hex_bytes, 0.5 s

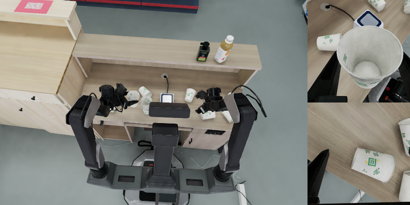R 328 1030 508, -12 89 44, 81 -17 57, 106. L -113 915 505, 78 42 46, 56 -14 -82, 67. Camera 1158, 1 89 46, 100 -1 0

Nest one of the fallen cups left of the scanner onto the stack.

80080080080080080000093B91BA886C89469A478E
